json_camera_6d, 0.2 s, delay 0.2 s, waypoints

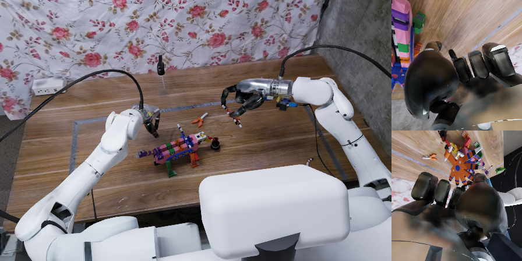R 107 -67 1019, -64 67 38, 45 72 -53, 34, tips 0 -150 239, 0 -195 241, 9 -149 145, 31 -152 139, 49 -153 126. L -150 5 1186, 11 65 76, -16 -74 65, 22, tips -32 155 225, -31 187 222, -17 158 128, 3 162 122, 21 171 111. Camera 1060, 0 -62 -78
{"right": {"position": [0.107, -0.067, 1.019], "rotation": [0.629, 0.173, 0.758, 0.445, 0.719, -0.534], "gripper": 0.034, "thumb": [0.000, -0.150, 0.239], "index": [0.000, -0.195, 0.241], "middle": [0.009, -0.149, 0.145], "ring": [0.031, -0.152, 0.139], "little": [0.049, -0.153, 0.126]}, "left": {"position": [-0.150, 0.005, 1.186], "rotation": [-0.981, 0.191, -0.025, -0.161, -0.739, 0.655], "gripper": 0.022, "thumb": [-0.032, 0.155, 0.225], "index": [-0.031, 0.187, 0.222], "middle": [-0.017, 0.158, 0.128], "ring": [0.003, 0.162, 0.122], "little": [0.021, 0.171, 0.111]}}

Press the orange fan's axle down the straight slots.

{"right": {"position": [0.043, -0.066, 1.014], "rotation": [0.506, 0.300, 0.809, 0.433, 0.722, -0.539], "gripper": 0.000, "thumb": [0.000, -0.150, 0.239], "index": [0.000, -0.195, 0.241], "middle": [0.009, -0.149, 0.145], "ring": [0.031, -0.152, 0.139], "little": [0.049, -0.153, 0.126]}, "left": {"position": [-0.150, 0.005, 1.186], "rotation": [-0.981, 0.191, -0.024, -0.160, -0.739, 0.654], "gripper": 0.021, "thumb": [-0.032, 0.155, 0.225], "index": [-0.031, 0.187, 0.222], "middle": [-0.017, 0.158, 0.128], "ring": [0.003, 0.162, 0.122], "little": [0.021, 0.171, 0.111]}}
